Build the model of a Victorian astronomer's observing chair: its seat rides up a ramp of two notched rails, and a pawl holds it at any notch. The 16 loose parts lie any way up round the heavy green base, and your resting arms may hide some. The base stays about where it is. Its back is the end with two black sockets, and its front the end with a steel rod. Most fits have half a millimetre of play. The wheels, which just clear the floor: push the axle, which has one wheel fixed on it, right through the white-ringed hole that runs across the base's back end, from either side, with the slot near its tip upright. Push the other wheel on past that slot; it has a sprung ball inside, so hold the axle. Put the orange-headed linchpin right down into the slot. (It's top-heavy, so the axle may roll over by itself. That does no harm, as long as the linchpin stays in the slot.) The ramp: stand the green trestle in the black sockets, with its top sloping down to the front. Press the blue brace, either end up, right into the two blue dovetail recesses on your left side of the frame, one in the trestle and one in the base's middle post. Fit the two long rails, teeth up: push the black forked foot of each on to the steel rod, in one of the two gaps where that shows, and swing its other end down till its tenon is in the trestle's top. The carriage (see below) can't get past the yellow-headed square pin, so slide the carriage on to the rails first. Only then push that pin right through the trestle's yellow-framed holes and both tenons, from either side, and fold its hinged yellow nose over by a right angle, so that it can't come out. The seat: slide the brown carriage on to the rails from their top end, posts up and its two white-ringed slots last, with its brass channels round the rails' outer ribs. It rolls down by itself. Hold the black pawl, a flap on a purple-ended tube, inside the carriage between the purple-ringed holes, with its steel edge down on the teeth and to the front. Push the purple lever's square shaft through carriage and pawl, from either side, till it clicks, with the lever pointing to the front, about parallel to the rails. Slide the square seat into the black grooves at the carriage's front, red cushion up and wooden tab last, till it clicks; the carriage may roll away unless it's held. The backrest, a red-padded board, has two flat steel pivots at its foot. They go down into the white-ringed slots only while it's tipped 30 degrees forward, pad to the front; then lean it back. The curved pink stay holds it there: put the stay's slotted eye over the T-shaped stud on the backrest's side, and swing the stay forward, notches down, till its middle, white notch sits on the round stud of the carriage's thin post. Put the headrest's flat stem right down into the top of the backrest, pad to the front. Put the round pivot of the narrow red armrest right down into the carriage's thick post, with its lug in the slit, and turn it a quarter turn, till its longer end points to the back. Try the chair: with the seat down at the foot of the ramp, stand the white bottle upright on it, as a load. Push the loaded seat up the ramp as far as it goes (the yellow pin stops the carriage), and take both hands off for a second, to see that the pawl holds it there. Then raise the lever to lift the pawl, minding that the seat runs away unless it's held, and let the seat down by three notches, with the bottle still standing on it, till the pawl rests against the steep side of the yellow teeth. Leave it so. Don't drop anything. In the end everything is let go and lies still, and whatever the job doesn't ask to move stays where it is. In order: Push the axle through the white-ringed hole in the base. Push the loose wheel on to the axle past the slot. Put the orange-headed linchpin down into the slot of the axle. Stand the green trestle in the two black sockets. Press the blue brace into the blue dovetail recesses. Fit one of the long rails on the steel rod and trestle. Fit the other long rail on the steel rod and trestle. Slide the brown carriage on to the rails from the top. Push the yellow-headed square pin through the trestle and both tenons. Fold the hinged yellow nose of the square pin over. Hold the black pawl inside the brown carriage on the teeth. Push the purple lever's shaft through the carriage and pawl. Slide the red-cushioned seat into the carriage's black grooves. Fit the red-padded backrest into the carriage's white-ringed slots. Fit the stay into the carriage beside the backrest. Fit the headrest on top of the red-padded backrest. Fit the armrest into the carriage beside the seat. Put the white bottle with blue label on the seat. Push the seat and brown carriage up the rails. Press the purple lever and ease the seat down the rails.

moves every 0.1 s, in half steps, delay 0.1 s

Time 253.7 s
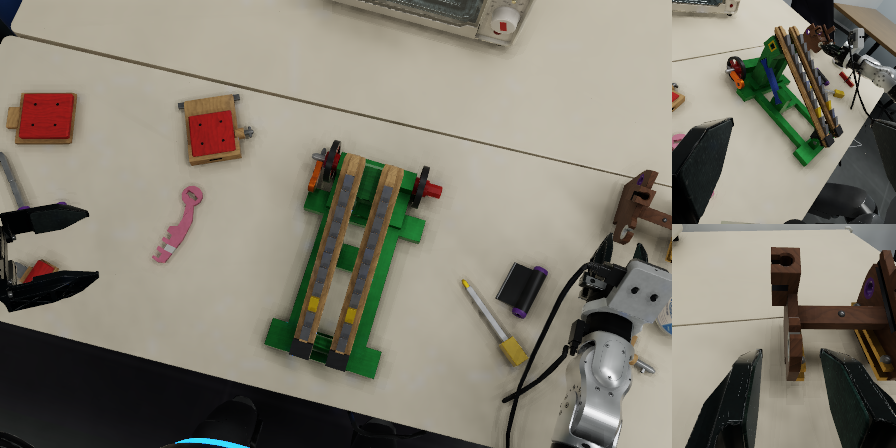C575 R585689298536525590593501463031e549670215 L440648285593525528537454419081e402653235

R509518514
R507516515
R505514513
R502512510
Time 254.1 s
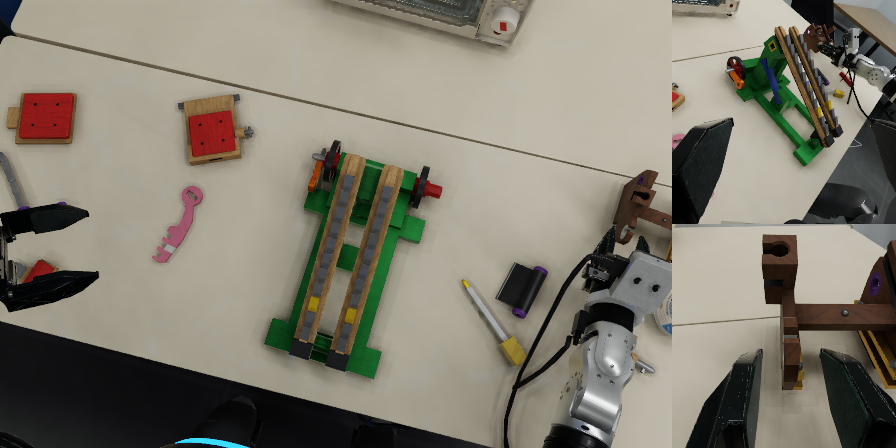C575 R586690300536525590593501462031e549670219 L440648285593525528537454419081e402653235

R503512512
R503512514
R503510512
R501510504
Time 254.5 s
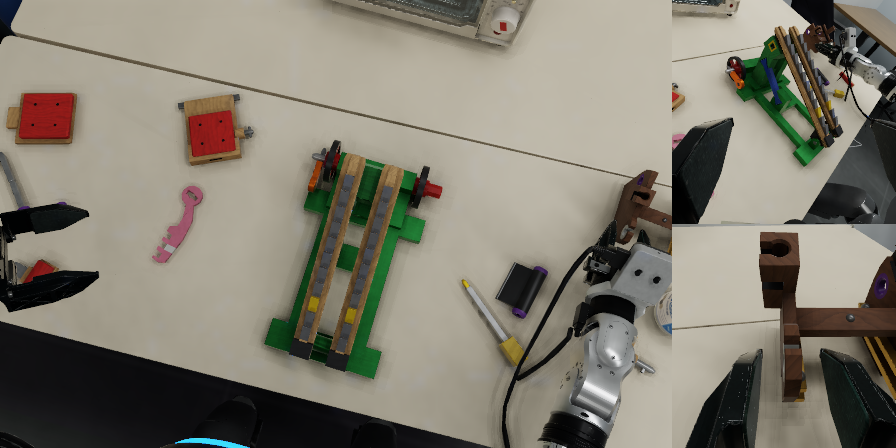C575 R587691303536525590593501462031e548669222 L440648285593525528537454419081e402653235

R498506500
R497504503
R495504503
R495504503
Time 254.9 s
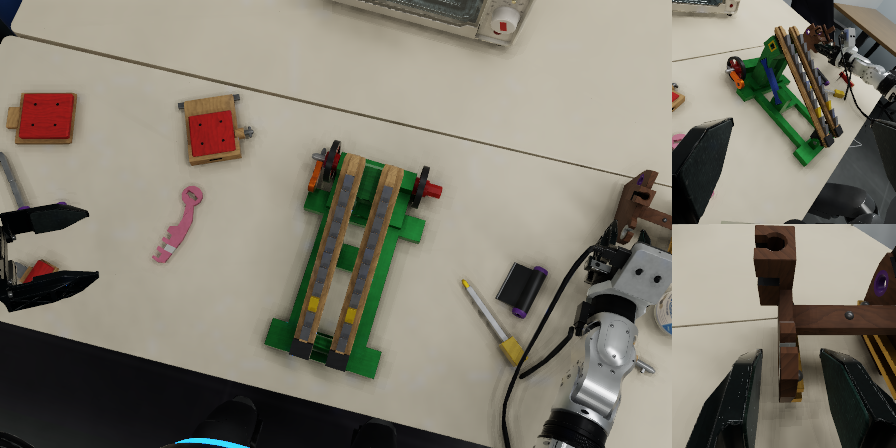C575 R588692302537525590593501462031e548669223 L440648285593525528537454419081e402653235

R495502503
R495502503
R495502503
R495502503
R495502503
R495502503
R497502503
hold
